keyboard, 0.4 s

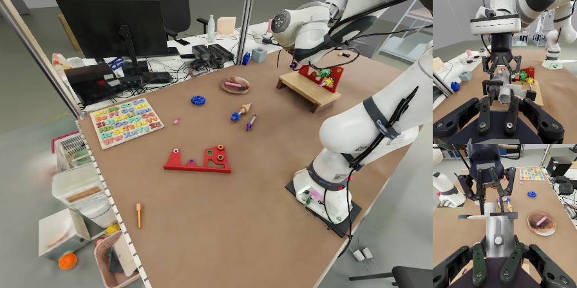R 475 377 988, -46 79 -40, -65 1 76, 65. L 436 346 931, 60 48 64, 72 3 -69, 44. Camera 669, 5 76 65, 100 -7 0

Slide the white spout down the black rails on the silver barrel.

R> a1 x40 L> a7 w9
